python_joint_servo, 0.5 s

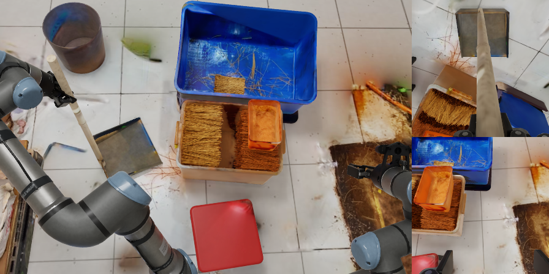R joints -73 -52 -111 -76 82 16, 373 -372 690, 52 1 -86, -2 -100 -2, 88. L joints -49 -120 -49 -111 65 -73, 653 550 602, 15 -43 -89, 90 43 -5, 29. Camera -3 185 1791, 39 -7 -92, -2 -100 6
right.servo_j([-1.270, -0.916, -1.934, -1.335, 1.425, 0.284])
right.gripper.move(0.088)
left.servo_j([-0.854, -2.095, -0.860, -1.943, 1.133, -1.279])
left.gripper.move(0.029)

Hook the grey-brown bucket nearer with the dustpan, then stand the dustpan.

left.servo_j([-1.002, -2.151, -0.503, -2.204, 1.319, -1.196])
left.gripper.move(0.000)
